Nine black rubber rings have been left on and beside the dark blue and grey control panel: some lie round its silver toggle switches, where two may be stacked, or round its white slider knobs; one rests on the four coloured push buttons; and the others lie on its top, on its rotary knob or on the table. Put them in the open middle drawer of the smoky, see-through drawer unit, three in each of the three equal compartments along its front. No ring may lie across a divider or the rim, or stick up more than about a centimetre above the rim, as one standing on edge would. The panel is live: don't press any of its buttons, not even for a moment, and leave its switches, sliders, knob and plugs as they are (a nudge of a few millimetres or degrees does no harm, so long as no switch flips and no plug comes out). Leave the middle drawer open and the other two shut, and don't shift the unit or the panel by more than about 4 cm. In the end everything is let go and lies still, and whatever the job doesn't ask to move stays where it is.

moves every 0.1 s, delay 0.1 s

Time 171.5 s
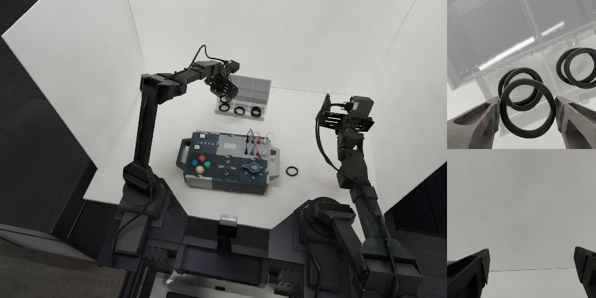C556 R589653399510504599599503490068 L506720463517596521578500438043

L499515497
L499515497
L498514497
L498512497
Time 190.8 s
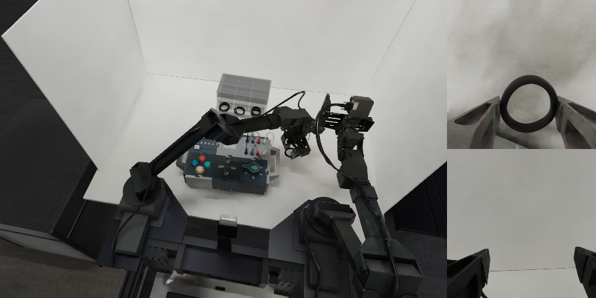C556 R589653399510504599599503490068 L569731399500600500538500407042

L494475533502490497490
L491477535501489497490
L486478542501486497490
L489482535501489497490
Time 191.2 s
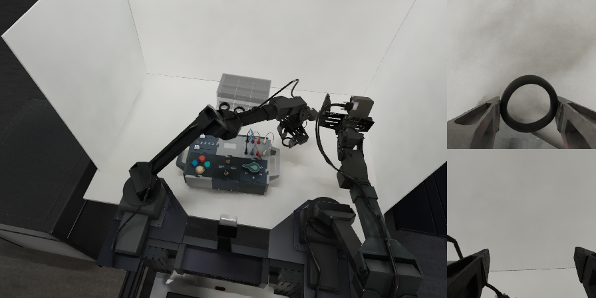C556 R589653399510504599599503490068 L567726409501600500549500413042

L487483534501489498490
L486483534501488498490
L483485538501487498490
L486489531501490498490
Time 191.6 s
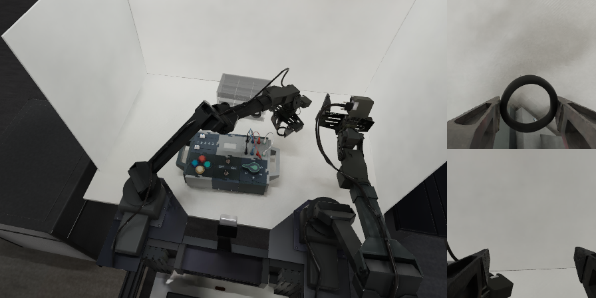C556 R589653399510504599599503490068 L562723420501600501560500420042

L483490532501489499490
L481490533500488499490
L477491536500487500490
L481494530500490500490
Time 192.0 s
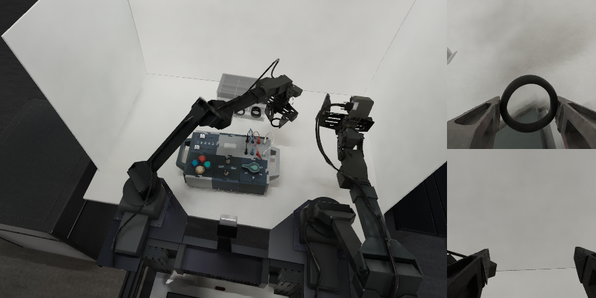C556 R589653399510504599599503490068 L557720430501600501570500428042

L479494529500490499490
L477493530500488499490
L473493533500486500490
L478492527501490499490
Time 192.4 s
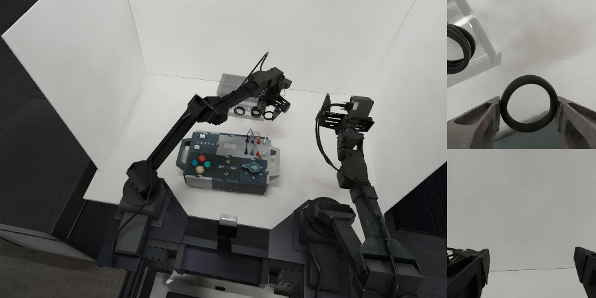C556 R589653399510504599599503490068 L550720439500600500578500438042

L476493527501490499490
L473493526501489499490
L468491529500487499490
L475488524501490499490
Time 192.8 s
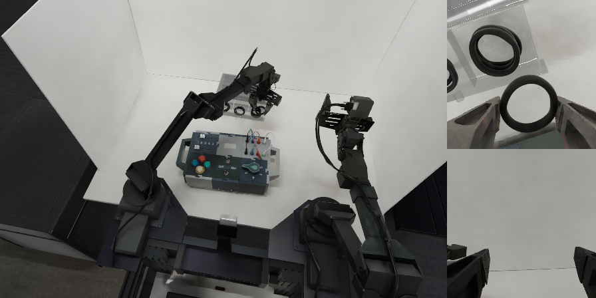C556 R589653399510504599599503490068 L542721447499600499585500448042

L474485522501492499490
L476485518502494499490
L476484516502494498490
L477484517502495498490
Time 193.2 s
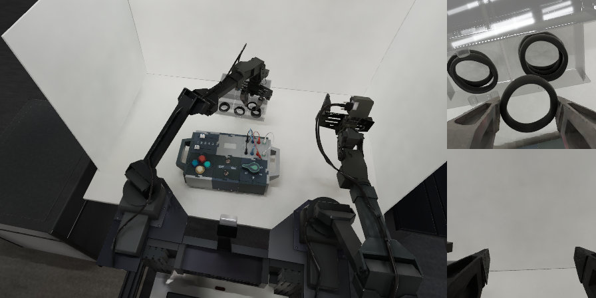C556 R589653399510504599599503490068 L533721453498600498590501456042

L481486514502496498490
L484488510502497499490
L487488506502498498490
L488488505
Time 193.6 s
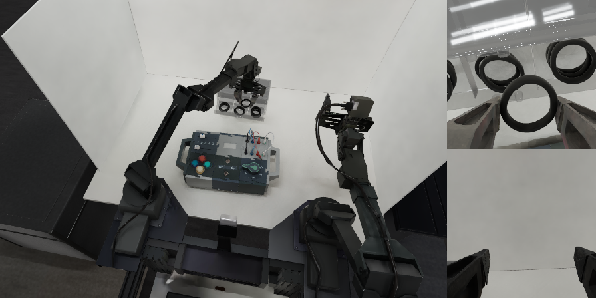C556 R589653399510504599599503490068 L528720456498600498591501459042

L488488506
L488489506
L488489506
L488489505
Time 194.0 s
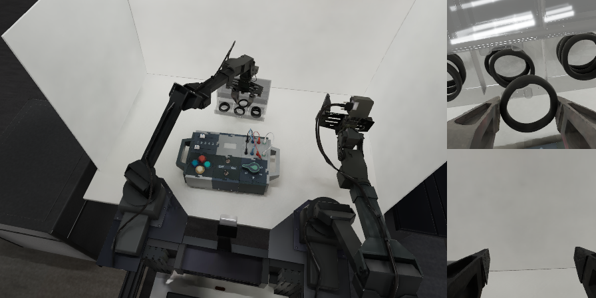C556 R589653399510504599599503490068 L525720456499600498592500460042

L491488505
L494488506
L496489506
L496489505
